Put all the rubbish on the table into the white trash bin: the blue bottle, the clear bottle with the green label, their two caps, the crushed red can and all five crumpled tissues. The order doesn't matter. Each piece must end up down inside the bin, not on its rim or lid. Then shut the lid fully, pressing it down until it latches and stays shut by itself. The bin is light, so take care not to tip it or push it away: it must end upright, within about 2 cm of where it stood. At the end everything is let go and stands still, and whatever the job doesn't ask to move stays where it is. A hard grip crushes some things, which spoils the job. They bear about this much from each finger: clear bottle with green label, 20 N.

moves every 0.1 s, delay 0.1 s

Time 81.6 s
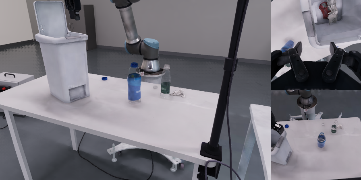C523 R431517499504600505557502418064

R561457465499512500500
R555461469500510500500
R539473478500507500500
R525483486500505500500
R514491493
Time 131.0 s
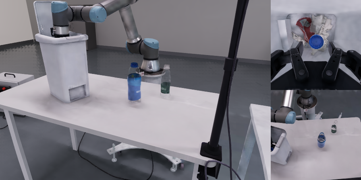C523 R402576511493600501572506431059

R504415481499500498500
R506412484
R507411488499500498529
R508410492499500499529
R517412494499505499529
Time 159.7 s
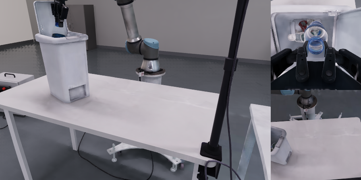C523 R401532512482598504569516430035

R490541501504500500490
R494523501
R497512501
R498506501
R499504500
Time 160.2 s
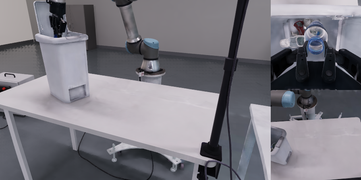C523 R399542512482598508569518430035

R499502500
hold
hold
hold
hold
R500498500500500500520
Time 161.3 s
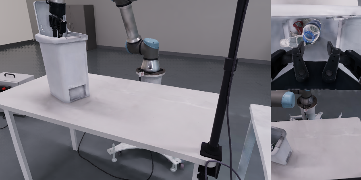C523 R399542512482598508569519430055

R510459497494499500460
R515440496491499501460
R518425495489498501460
R519416494488498501490
R513413500487498501460
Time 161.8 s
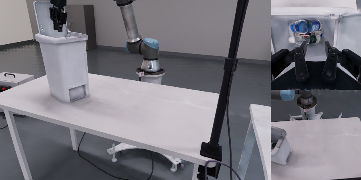C523 R402528511481598501570514430031

R506411507487498501469
R490419520488498501484
R475426533489499501485
R463435542490499501492
R454442549491499501500
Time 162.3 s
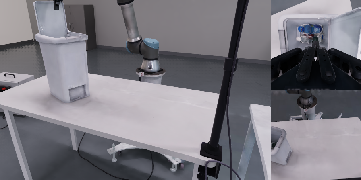C523 R400503516481597488571506430000

R455453546493499501500
R459460541494499501500
R471473529496499501500
R482483519
R490491510
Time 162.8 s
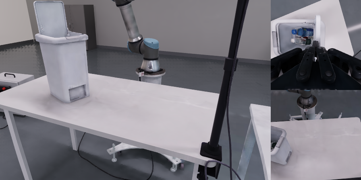C523 R388491528480596482572502430000

R495496505
R498498502
hold
hold
hold
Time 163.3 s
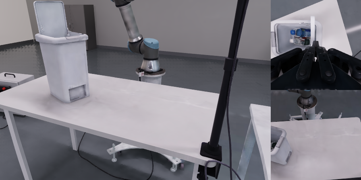C523 R387490529480596481572501430000

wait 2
R497504503
R493507507
R490511510
R487511513
R487511515
R490509512
R493511508
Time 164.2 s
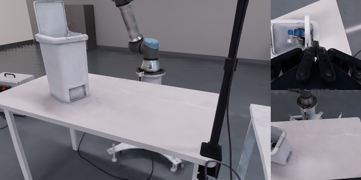C523 R383493532480596481572501430000

R497514505
R499518502
R501521501
R501522500
R502523500
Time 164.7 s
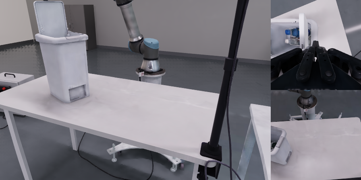C523 R382499533480596481572501430000

R502520499
R506515495500500499500
R510510491501500499500
R514506488502500498500
R517504485
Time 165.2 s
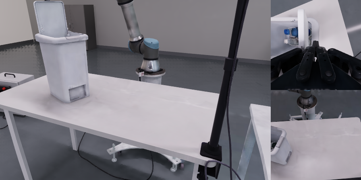C523 R384504531481596482572501431000

R518503485502500498500
R518502484502500497500
R518502483502500497500
R516502485502500498500
R515504485502500498500
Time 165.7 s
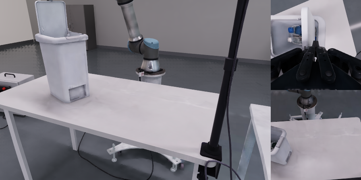C523 R389505527483597484572501431000

R515506485502500498500
R516507485502500498500
R516508484502500498500
R517508484503500498500
R517510484503500497500
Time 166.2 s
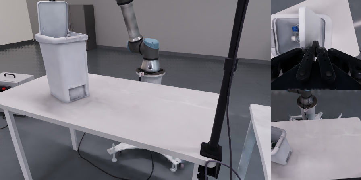C523 R394507522485598486572501431000

R517510484503500497500
R517509484502500497500
R516510484502500498500
R516511485502500498500
R516513485502500498500
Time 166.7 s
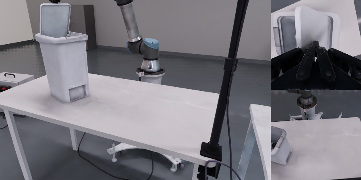C523 R398509518488599488572500431000

R515515486503500497500
R515515486503500497500
R515516486503500497500
R515516486503500497500
R515515486502500498500
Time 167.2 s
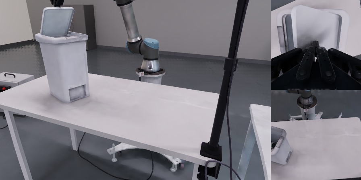C523 R403514514491599491572500431000

R514516487502501498500
R514517487502501498500
R513518487502500498500
R513518487503500497500
R513519487503500497500
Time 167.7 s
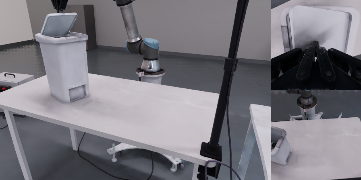C523 R407518510493599493572500430000

R513519488503500497500
R513519488503500497500
R512517489502500498500
R510517490502500498500
R509518492502500498500
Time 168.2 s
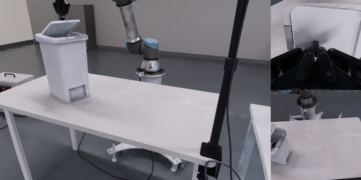C523 R411524507496600496572500430000

R508518493502500497500
R507518494502500497500
R506517494502500497500
R506515495502500498500
R505514495
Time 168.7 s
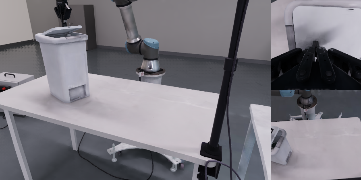C523 R413529505498600498572500430000

R505513496502500498500
R504512496
R504510496
R503510497
R503510498
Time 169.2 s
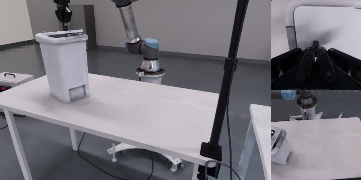C523 R414532504500600499572500430000

R502510498
R502509499
R501508499
R501507500
R501506500
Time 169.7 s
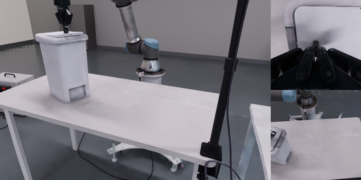C523 R414534503500600499572500430000

R501505500
R501504500
R501504500
R501504500
R501504501
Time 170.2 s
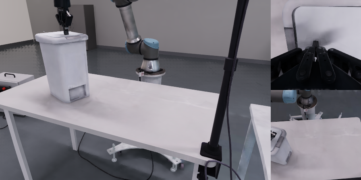C523 R414536503500600500572500430000

R501504501
R501503501
R500504501
R500504501
R500504501
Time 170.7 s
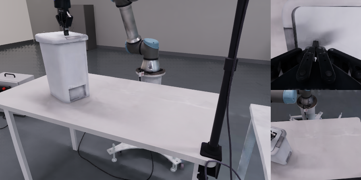C523 R414537503500600499572499430000

R501504500
R501504500
R501503501
R501503501
R501503501
R501503501
R501503501
R501503501
R500493501
R500483501
R505464502501500499540
R510446502501500500540
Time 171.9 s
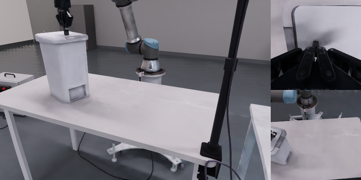C523 R414535503500600500572500430000

R524434505500500500540
R538429508500500500540
R548433511500500500540
R555437513500500500540
R544454511500500500540
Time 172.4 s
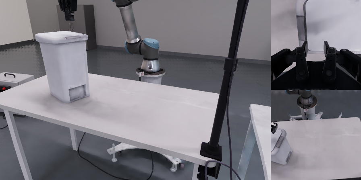C523 R423516505500600500572500430040

R531469508500500500540
R519482505500500500540
R510490503500500501529
R505494501500500501515
R503496501499500501508
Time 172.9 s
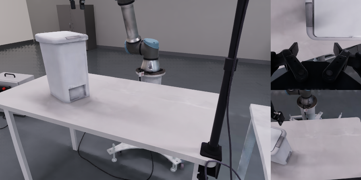C523 R431509507500600500572500431084

R501498501
hold
hold
hold
hold
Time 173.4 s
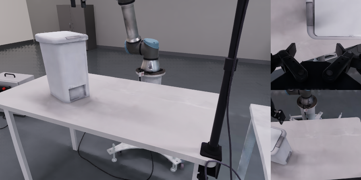C523 R431508507500600500572500431087

hold
hold
hold
hold
hold
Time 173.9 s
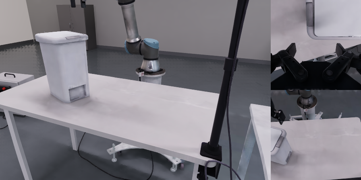C523 R431508507500600499572500431087

hold
hold
hold
hold
hold
